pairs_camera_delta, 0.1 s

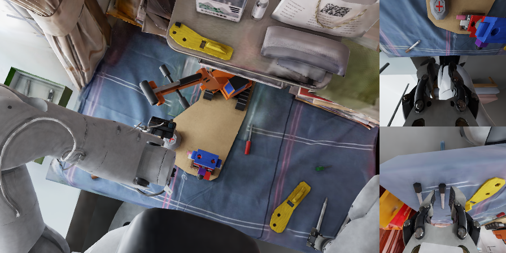R 406 359 1121, 2 9 100, -94 -35 5, 33. L -84 116 965, 1 16 99, 96 26 -5, 28. Camera 1192, 0 -16 -99

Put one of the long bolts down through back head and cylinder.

R: position x=+0 y=+2 z=+7 rotation rx=-0.1 ry=+0.0 rz=+0.1 grip=-1 | L: position x=+0 y=+0 z=+0 rotation rx=-0.1 ry=+0.0 rz=-0.1
